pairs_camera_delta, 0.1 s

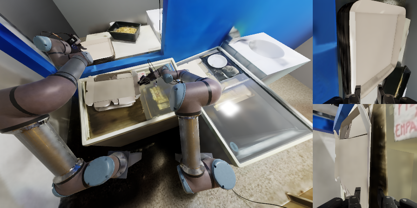R -162 -200 858, -88 40 26, 37 22 90, 30. L -619 -468 771, 9 -41 91, -27 -89 -38, 30. Camera 749, -1 -46 -89

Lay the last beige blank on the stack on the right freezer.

R: position x=-8 y=+2 z=+2 rotation rx=+0.1 ry=-1.3 rz=+0.1 grip=+1 | L: position x=+0 y=+0 z=+0 grip=+1
